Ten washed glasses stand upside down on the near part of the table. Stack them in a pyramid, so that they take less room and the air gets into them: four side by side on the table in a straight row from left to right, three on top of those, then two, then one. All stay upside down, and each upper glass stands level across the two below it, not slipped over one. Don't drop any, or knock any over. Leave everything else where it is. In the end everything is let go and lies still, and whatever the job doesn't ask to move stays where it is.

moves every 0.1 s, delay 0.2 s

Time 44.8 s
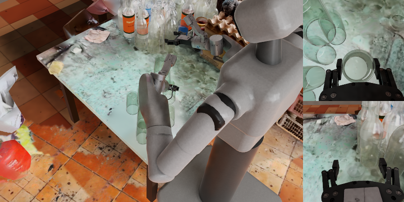C549 R527744566424528559562502579072e633737472 L521751495527571565593498463053e509726378

L472462508
L472474513502501501490
L482487510
L484494511
L486498512
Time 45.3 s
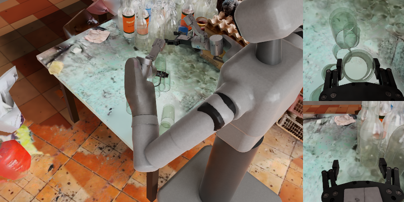C549 R527744566424528559562502579072e633737472 L510738498527571565592499462053e500720383

L485499513
L492498508
L494498507
L494499508
L493499508
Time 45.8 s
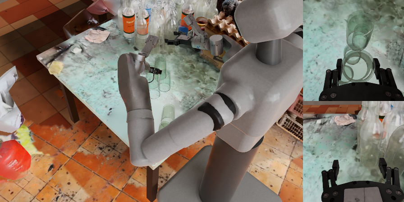C549 R527744566424528559562502579072e633737472 L505739502527571565592499462053e497718386

L494499507
L496498505
L496498505
L495499506
L495499505
